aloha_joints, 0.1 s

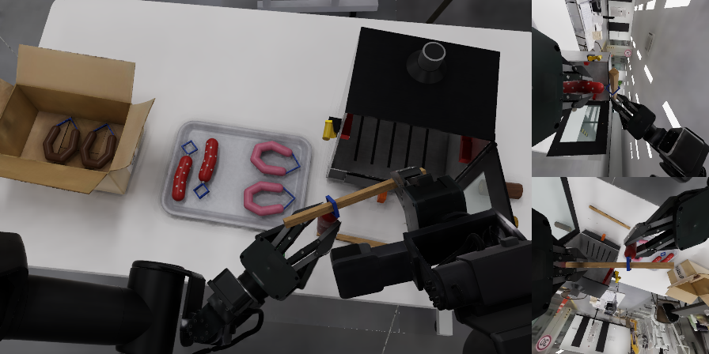R joints -33 -53 67 -140 61 51 62, 415 -114 289, 69 21 -70, 61 36 71, 10. L joints 138 146 72 -86 26 -47 49, 367 -23 222, 77 -62 16, -63 -78 0, 25. Camera 153 21 894, 37 6 -93, 17 -99 0
[2.414, 2.544, 1.252, -1.508, 0.457, -0.815, 0.862, 0.24, -0.570, -0.933, 1.163, -2.451, 1.069, 0.886, 1.084, 0.09]

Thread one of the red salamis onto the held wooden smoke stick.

[2.404, 2.601, 1.264, -1.467, 0.486, -0.795, 0.848, 0.17, -0.570, -0.933, 1.163, -2.451, 1.069, 0.886, 1.084, 0.00]
